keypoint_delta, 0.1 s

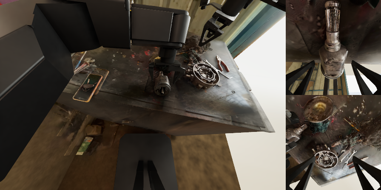R 284 184 399, -14 98 12, 65 0 76, 99. L 97 299 252, -3 92 -38, 100 -1 -10, 99. Base. Camera 352, 0 86 50, 100 0 0

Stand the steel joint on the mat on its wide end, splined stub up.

R500500500500500500500500500 L500505499505499500496499502 B500500500
